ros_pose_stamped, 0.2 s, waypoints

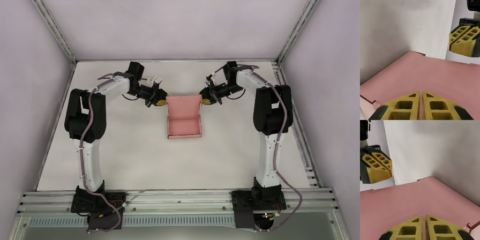R 409 -93 105, -11 88 -47, -1 -47 -88, 0. L 403 43 109, -8 -88 -47, 3 -48 88, 0. Camera -112 -3 852, 49 -1 -87, -1 -100 0
right_pose: {position: {x: 0.4086, y: -0.0930, z: 0.1046}, orientation: {x: -0.857, y: -0.025, z: 0.048, w: 0.513}}
right_gripper: {position: 0.0000}
left_pose: {position: {x: 0.4029, y: 0.0434, z: 0.1089}, orientation: {x: 0.858, y: -0.008, z: -0.041, w: 0.512}}
left_gripper: {position: 0.0000}

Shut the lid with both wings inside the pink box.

right_pose: {position: {x: 0.3836, y: -0.0927, z: 0.0996}, orientation: {x: -0.858, y: -0.026, z: 0.045, w: 0.512}}
left_pose: {position: {x: 0.3779, y: 0.0437, z: 0.1039}, orientation: {x: 0.859, y: -0.006, z: -0.036, w: 0.511}}
